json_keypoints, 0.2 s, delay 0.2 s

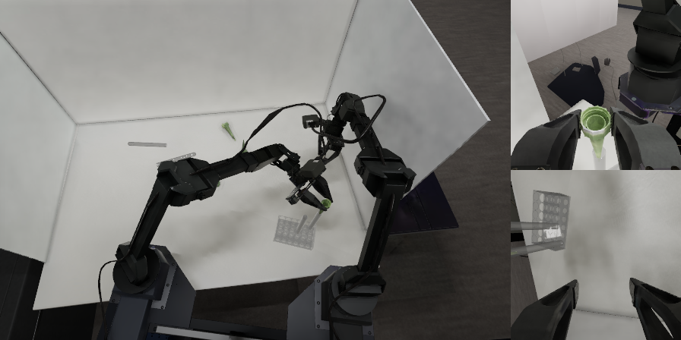R 415 -225 179, -43 20 -88, 90 3 -43, 51. L 223 -216 228, -56 -75 -34, -80 60 -2, 26. Camera -107 -23 990, 48 3 -87, 9 -100 2
{"right": {"points": [466.6, -249.2, 284.8, 383.3, -226.1, 194.3, 447.1, -223.7, 163.8]}, "left": {"points": [290.8, -125.9, 268.1, 204.8, -202.5, 227.1, 241.6, -230.3, 228.1]}}

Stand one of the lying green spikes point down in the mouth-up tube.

{"right": {"points": [466.6, -249.4, 284.8, 382.8, -226.3, 194.6, 447.4, -224.0, 163.7]}, "left": {"points": [288.1, -124.7, 262.2, 212.3, -208.6, 221.0, 228.2, -220.7, 221.1]}}
